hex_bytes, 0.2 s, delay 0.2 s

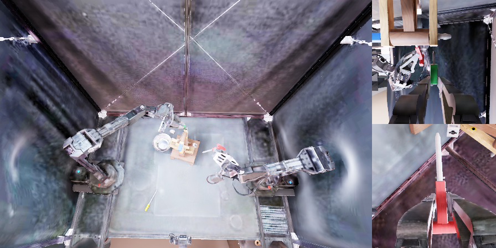R 172 899 272, -33 65 68, -75 -62 24, 12. L -6 852 389, 93 25 -28, 29 -2 96, 10. Camera 1142, 1 91 42, 100 -1 0

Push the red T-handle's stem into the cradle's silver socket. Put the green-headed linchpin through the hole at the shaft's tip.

80282E86E7C4776835FF084180981080880E7FEFFF
